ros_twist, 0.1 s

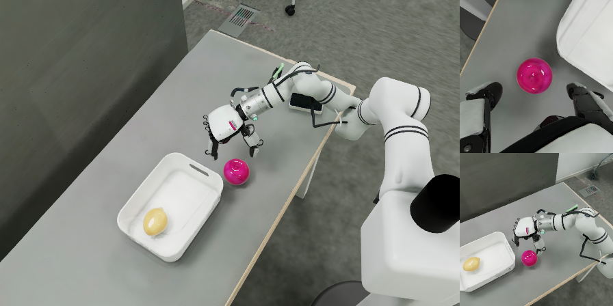R 339 162 120, -16 9 -98, 81 58 -8, 90, tips 39 12 147, 39 129 156, 9 70 85, -9 71 80, -29 73 76. Camera -12 687 1143, 30 -43 -85, -83 -56 0

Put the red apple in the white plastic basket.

twist: {linear: {x: -0.003, y: 0.010, z: 0.007}, angular: {x: 0.01, y: -0.02, z: 0.01}}
gripper: {position: 0.096}
thumb: {thumb_x: 0.000, thumb_y: 0.000, thumb_z: 0.000}
index: {index_x: 0.000, index_y: 0.000, index_z: 0.000}
middle: {middle_x: 0.000, middle_y: 0.000, middle_z: 0.000}
ring: {ring_x: 0.000, ring_y: 0.000, ring_z: 0.000}
little: {little_x: 0.000, little_y: 0.000, little_z: 0.000}
